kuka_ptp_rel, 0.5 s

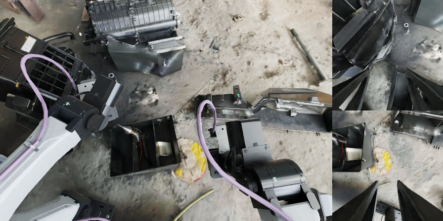R joints 25 80 76 -69 -2 0, 263 -121 211, 25 16 -95, 42 -91 -3, 37. L joints -10 80 67 -60 -33 -42, 301 289 197, 33 49 -81, 64 -75 -19, 71. Camera 144 2 743, 38 10 -92, 28 -96 1

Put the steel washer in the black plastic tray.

R: PTP_REL {A1 0.34, A2 -0.31, A3 0.72, A4 -0.28, A5 -0.04, A6 0.10}
R: GRIP(37.9)
L: PTP_REL {A1 4.19, A2 19.43, A3 -0.54, A4 36.21, A5 -3.63, A6 4.61}
L: GRIP(72.0)
